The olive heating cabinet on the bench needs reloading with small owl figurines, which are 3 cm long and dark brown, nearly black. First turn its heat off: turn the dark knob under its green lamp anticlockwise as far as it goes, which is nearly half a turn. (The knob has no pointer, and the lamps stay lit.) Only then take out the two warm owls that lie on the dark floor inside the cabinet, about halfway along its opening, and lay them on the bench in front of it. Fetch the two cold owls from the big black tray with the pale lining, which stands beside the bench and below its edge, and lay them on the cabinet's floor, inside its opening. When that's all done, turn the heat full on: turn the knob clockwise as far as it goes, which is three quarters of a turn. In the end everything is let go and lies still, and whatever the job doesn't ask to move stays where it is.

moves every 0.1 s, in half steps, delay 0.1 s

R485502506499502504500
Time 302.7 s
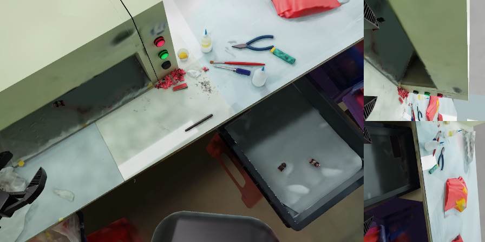C573 R607673277472560575594501535094e593674170 L389670281539526588591501459095e414677162

R472506512498502510500
R435510526499504522494
R407516538499506530494
R383514546500506536490
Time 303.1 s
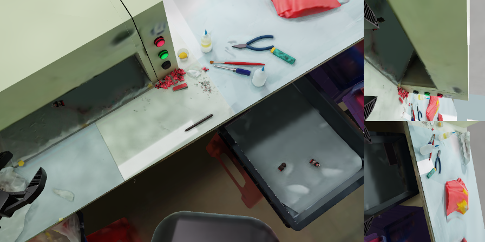C573 R598676280468558575594513531092e593678175 L389670281539526588591501459095e414677162

R377516549500508540492
R369520550496514548490
R339520557495516558493e468526511
R316522562494514566490e450528496
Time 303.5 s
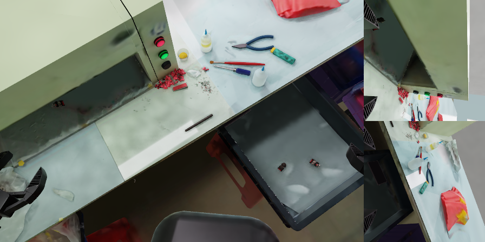C573 R581680289461551576591530527081e590684181 L389670281539526588591501459095e414677162

R306524562493516572493e433532489
R310532559488516573490e414538490
R330536548488510561493
R356528542494506548490
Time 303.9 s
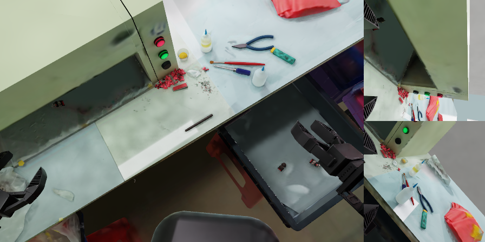C573 R550684301452535580574565517071e578689181 L389670281539526588591501459095e414677162

R369518546497506544493e411522502
R371516546497508544490e423512500
R367526544495506544493
R369524548495504542492
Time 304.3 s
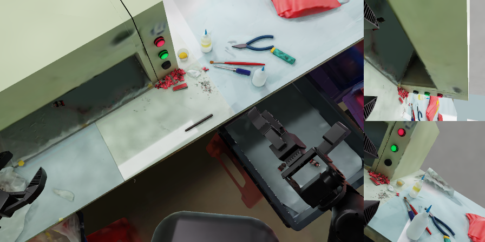C573 R524689311448521583552585510060e560695183 L389670281539526588591501459095e414677162

R374526553496504540494e483512532
R375526557494504538494e492516549
R375532559493502533500
R378530566495502530500
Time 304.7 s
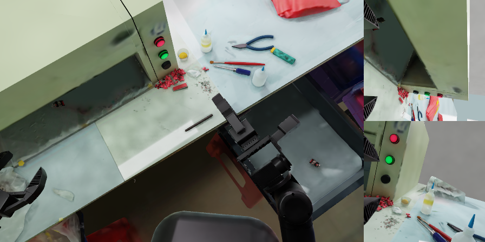C573 R497695325449508585523597505052e553698193 L389670281539526588591501459095e414677162

R383530571495502530500e490516602
R394528568494500525500e497510609
R404528568495498519500
R432520548498498514500
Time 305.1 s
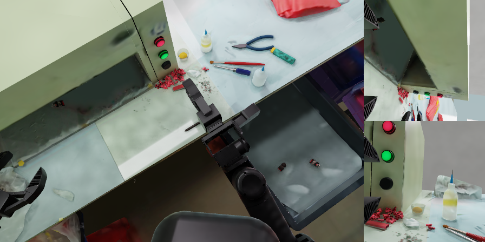C573 R479700338450502586505600501052e550700208 L389670281539526588591501459095e414677162

R457512530499498508500
R482506513e505498531
R493500505e506498515
hold
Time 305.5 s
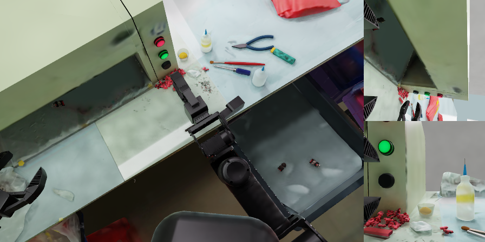C573 R471702344449500586500600500052e549700219 L389670281539526588591501459095e414677162

hold
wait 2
R490502515
R481502529
R476498539e499490557
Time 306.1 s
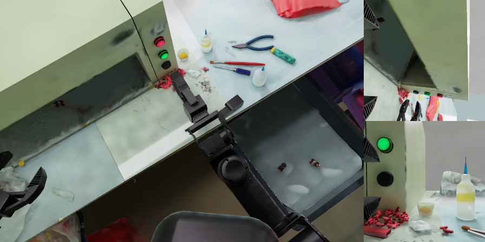C573 R470702346449500586500600500052e549700222 L389670281539526588591501459095e414677162

R474498538e503488559
R479500527
R487500516
R495500507500498500460
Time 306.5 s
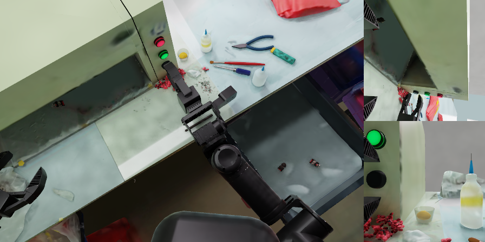C573 R466702352449500586500600500052e548698231 L389670281539526588591501459095e414677162

R496498501500498500460e510496514
R498500500500500500460e511498510
R500500500500500498471
R500500500498500500471
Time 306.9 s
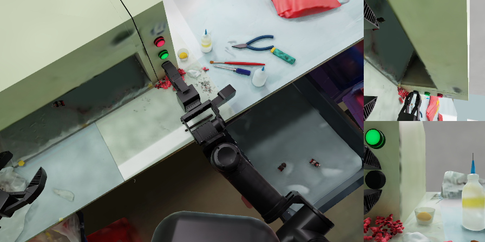C573 R465702353448500586500600500030e549697233 L389670281539526588591501459095e414677162

R500500500498500500471
R500500500517500470490
R500500500536500441490
R500500500549500421490
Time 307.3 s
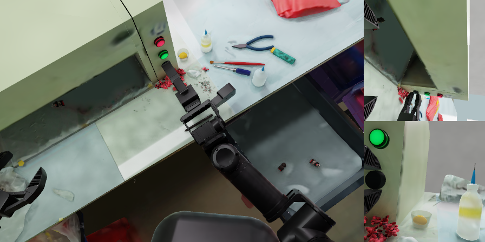C573 R465702353448500586515598509030e551696235 L389670281539526588591501459095e414677162

R500500500555500408490
R498500500558498404490e547470560
R498500502557498406490e545466560
R498498502558498404490
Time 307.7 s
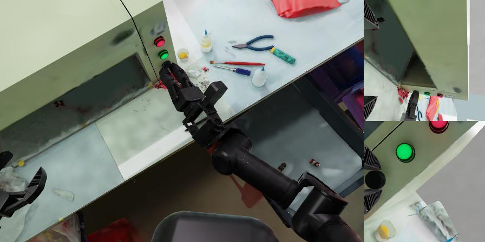C573 R466702353449500586571556542030e559692244 L389670281539526588591501459095e414677162

R498498500558498404490
R498498500558498404490
R496498499558498404490
R496498499558498402490e520462542
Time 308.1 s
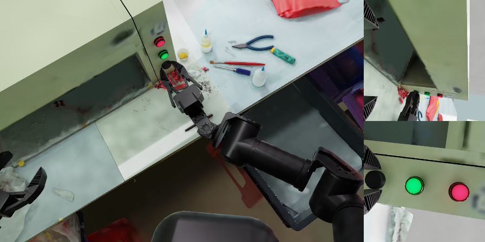C573 R466702353449500586581465548030e567682257 L389670281539526588591501459095e414677162

R496498499558498402490e508464536
R496498499556498406490
R496498499556498404490
R494500499550498415490
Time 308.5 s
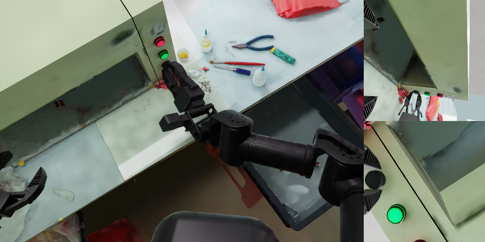C573 R466702353449500586539411523030e569675264 L389670281539526588591501459095e414677162

R493498495544498428490
R493500495522498461490e487484516
R491500493506496491490e498502500
R493500495
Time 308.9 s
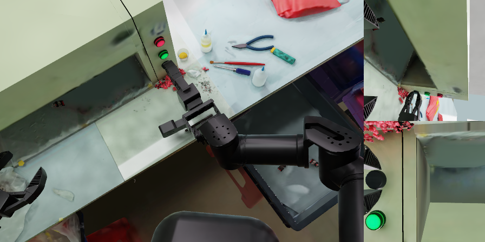C573 R466702354450500586499400500030e566668271 L389670281539526588591501459095e414677162

R493500495
R493500495
R493500495
R493500495
R493500495
R493500495
R493500495
R493500495
R493500495
R493500495
R493500493500498500520 L496512510500492500500
R493500493500498500520 L495522519500486500500
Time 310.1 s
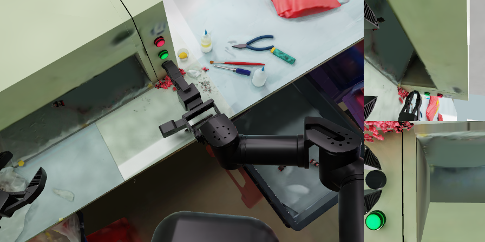C573 R466702354449500586500400500030e566669271 L388670282538526589592501461095e415677162

R495502493500498500517 L495550542498472498488
R497502495500498500507 L490572561498456498488e540516500
R506502485 L496586574498450498480e543520507
R517502472 L496598576496448497485
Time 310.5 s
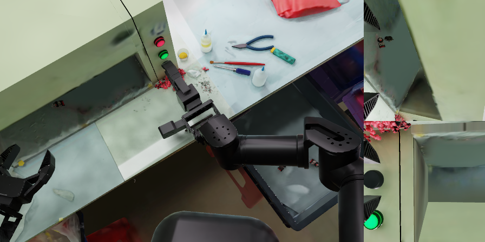C573 R465702353448500586500400500048e567669270 L384682292511527595599502488085e422681164

R547506449484508512500 L499594585499450496482
R568504432470512524500 L497590593501452496487e522550564
R580502430453518539500 L493574594501468496489e485540570
R587500437443526550500e573550410 L493562594501484496494
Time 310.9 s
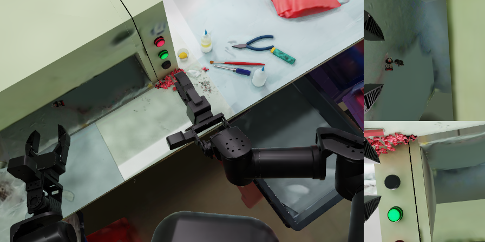C573 R476703342453508588512402515048e577672263 L379701308475529592597501525065e428690174

R588494441441528553500e563552399 L487534571502492498500
R591498439439528553500 L494518548e455504531
R597498440442528549500 L495504521e447490504
R599504439442528549500 L501506506
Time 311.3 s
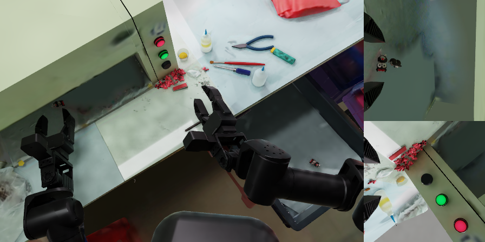C573 R494704329463533587551429549048e589681244 L377707321470528591595500531061e422694184

R609518438440528543500 L504506501
R615530437441528537500 Le465484490
R617546442447524526500e511514394 Le457480487
R610558443453518517500 L500506498
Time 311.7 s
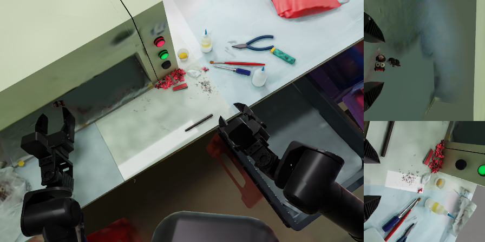C573 R514710315464558573576474559048e596686222 L377707321470528591595500531061e417692183

R604570444458514508500 L502504498
R602576447462510500500
R597590449464504494506 Le461480492
R593594452469502489506 Le457478491
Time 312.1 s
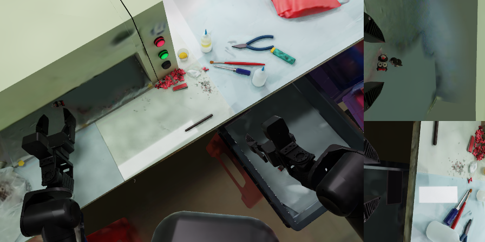C573 R536727302466578553582497558049e601682209 L378708321470528591595500531061e415691182

R589600451472498483507 L500504498
R584600453475494482500e550448502
R581604448475494482500e543452511
R581606448475494482500 Le472486496
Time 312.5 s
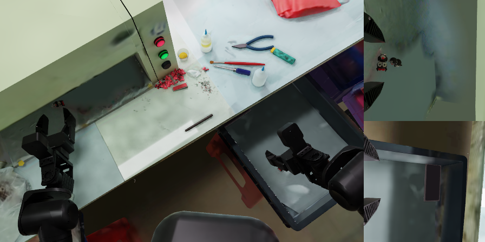C573 R552745294473588539580499560055e609675207 L378708321471529591595500530061e411689181

R574608453474492484500 Le470484495
R569612458476494484500
R549612473484496487505
R529610484487496490505
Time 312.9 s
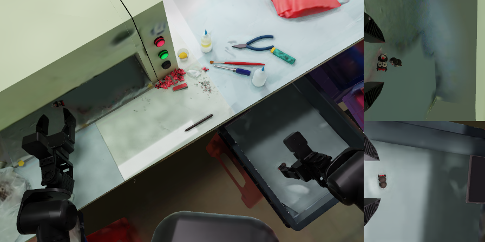C573 R566767286482596523577499563056e612671211 L378708321471529591595500530061e409688180

R507580493492498497500
R498550500
R500522502e484516501
R498508498e490510498 Le488494500
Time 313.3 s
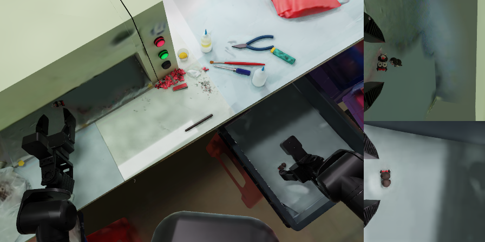C573 R568781285484597519577500564060e608676214 L378708321471529591595500531061e408687180

Le488494500
hold
hold
hold
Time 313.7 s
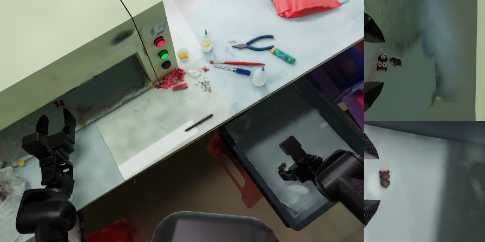C573 R568782285484597519577500564060e607677214 L378708321471529591595500531061e407687181

R500512502 L496506514
R497524504 L492512525
R491548507 L488518549
R489566508498500498500 L486526565
R491556505 L487522555
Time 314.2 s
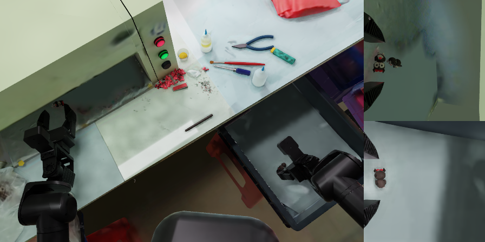C573 R567791286485597519577500564060e604680216 L375713329471529591595500531061e405689187

R493536505 L490514535
R499516504500500500460 L495504517500500500460
R498504500500498500460 L499498508500500500460
R500500502500498500460 L500498502500500500460
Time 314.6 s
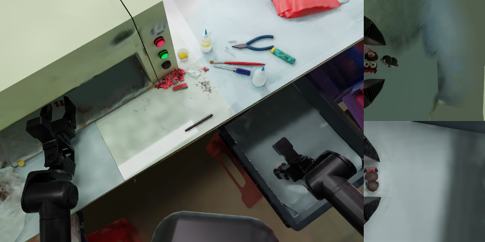C573 R566795287485597518577500564042e600683218 L374715334471529591595500531043e405691193

R500500502500500500467 L500498500500500500465
R502500500500500500470 L500498500500500500470
R502500500500500500470 L500500500500500500470
R502500500500500500470 L500500500500500500470
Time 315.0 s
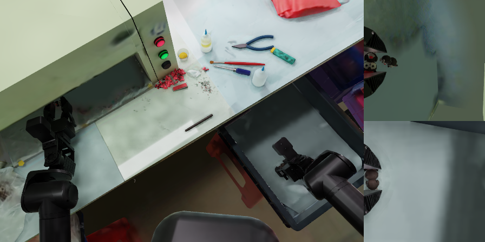C573 R566795287485597518577500564031e600683218 L374715334471529591595500531030e404691192

R502488498 L504490490
R505476497 L505482481
R509452493 L511472457
R512434488 L516470438
R509444493 L515478446
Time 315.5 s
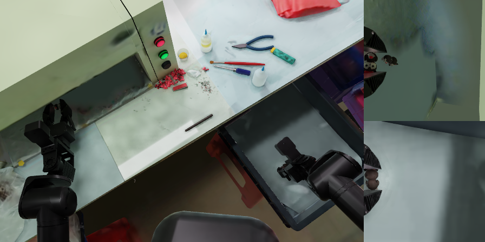C573 R568787285485597517577500564031e604680216 L377710326471529591595500530030e405689187

R503462496 L508484461
R501482496e502498486 L503492480
R502494498e498502489 L497498493
R496500497 L496498499
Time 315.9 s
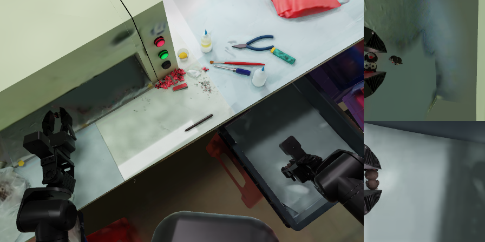C573 R569782284485597518577500564031e607677214 L379708321471529591595500530030e406687181

L496498499
L496498499
L496498499
hold
hold
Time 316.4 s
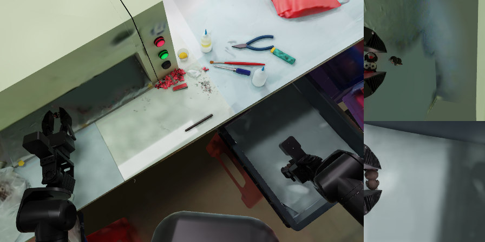C573 R568782284485597518577500564031e607678213 L378708321471529591595500531030e407686180

hold
R497486504 L506500487
R495470507 L514498476
R484436522504498503490 L533498445
R475408532506498503490 L547496420
R457392544509498506490 L549510396496500499490
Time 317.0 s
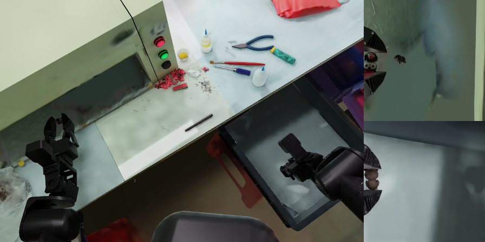C573 R565774286484597517576501564031e607677214 L382707314470529591595500531030e410683173

R440388547513496508490 L545520384e521412396
R427388549515496510490 L533538396494502499490e505414418
R426390547516496513490 L526556415490502498490
R426390547516494513490 L516554450494500497490
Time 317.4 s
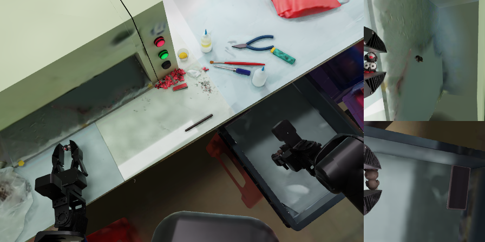C573 R553752293477594524575501566031e606678218 L389711294470530591595501531030e414670156

R426392545515494510490 L508544477e478484499
R420394546515494510490 L505524493498500500521e459484506
R423396549515492510490 L507512497496502501521
R416410543513490510490 L506504499498502500518
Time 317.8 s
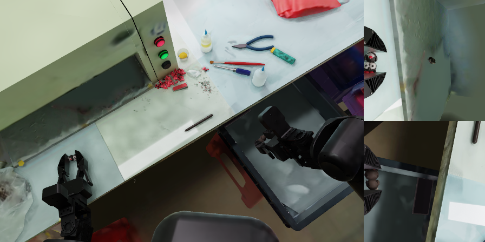C573 R536730301468589531571502570031e602678229 L390717289470532590595501532036e412666154

R405418538513486510490 L504502499500502498508
R392434527509482507490e464480587 L505488497e476480498
R385444522507480505490e453480590 L503474492e470470495
R376460515505474505490 L499456520502498502500
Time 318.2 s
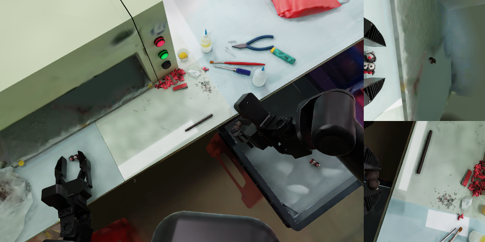C573 R515714307458585533563501577031e596675246 L391716288470532590595500531049e409665155

R371472510505472505490 L489444547504494503500
R370488502504470503490 L478454590510490504500
R371500496502468502490e438464571 L469474617512486504500
R370508491500466500490e440450570 L467490628510488502500
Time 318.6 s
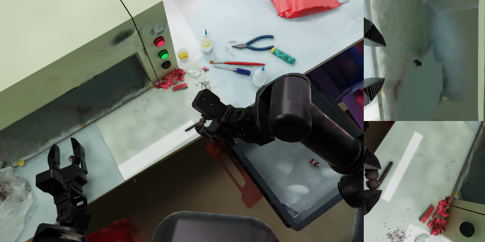C573 R488709308449582526546501589031e581672262 L387709300463529588593501538049e404670162

R374516490501466496490 L465492630510490502500
R372516490502466498490 L461504615508492503500e500570613
R374518490502466498490 L463514604504494501500e506554602
R390528493501470496490 L475518571
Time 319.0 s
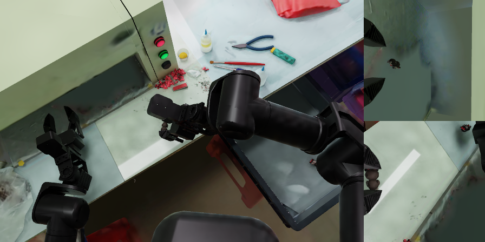C573 R460711306443581512522501598031e566663274 L379709324456524587589501545049e402686184

R404536495501476496490 L485510544
R447540502500488498490 L495508519
R479540505 L499502508
R499526508
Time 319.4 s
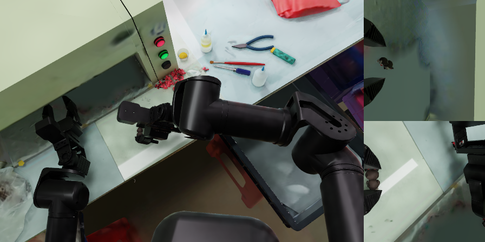C573 R443717304442582504508501600031e553658278 L375711331455524586589500546049e402690193

R498510498
hold
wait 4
R500502502500498500521 L496502512
R502502500500498500521 L490506523
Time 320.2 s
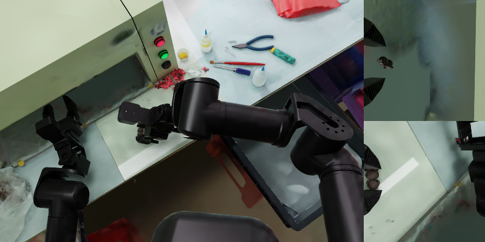C573 R443720305443582504508501600031e552659278 L375711332456524586589500545049e402690194

R504500503502500498518 L481510544
R502498502502500498507 L474516559
R504484499 L478512549
R506468499 L485508532
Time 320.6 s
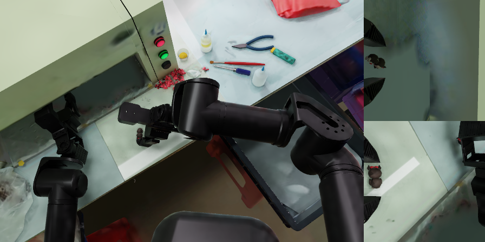C573 R443719304443582504507500600050e554658278 L371714342456524586589500545049e402691202

R538452506502508502500 L492504513500502500460
R569444509503516505500 L497500504500502500460
R603462512503526507500 L498500500500500500460
R620480511503532509500e616534458 L498502498500498500477
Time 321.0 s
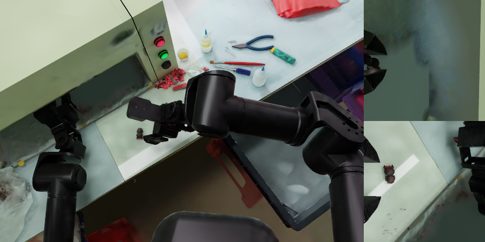C573 R456710306442581512518499598050e565660275 L371714344457524587590500544022e401691205

R632492509503534509500e625530443 L498502498500498500479
R630488512505532509500 L500502498500500500479
R628490508505532509500 L504496490500500500479
R630494509503532507500 L509490481
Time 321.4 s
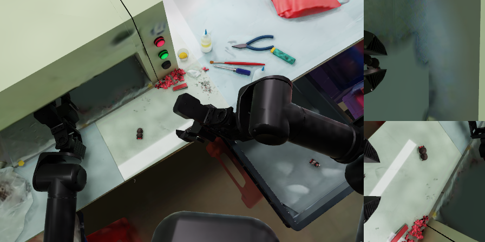C573 R480708308442577526539498592050e586664265 L371714343457524587589500545022e401691204

R629504502501530504500 L519484458
R632510501502528502500 L528484442
R631524492498522500500 L524492449
R629530490496520497500 L516494464
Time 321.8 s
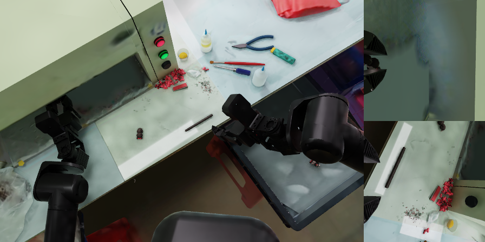C573 R507709309447575539558499582050e607662247 L375712335456524587589500545022e402690197

R626542486495516495500e563462409 L505494483e513502482
R622550481495512493500e552458415 L501498494e511504494
R619560476491510491500 L498496498
R616566472490508488500 L498494500
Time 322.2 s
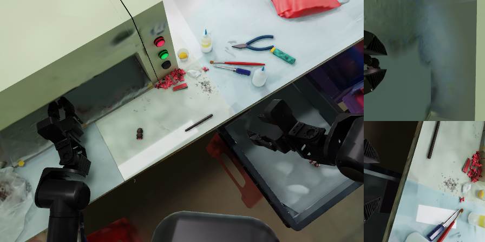C573 R533718307453578541566500575050e620653230 L376712332457524587589500545022e403690193

R614574472488504486500 L498496500
R611582465486502486500
R607582464486500486500
R607584462486500484500
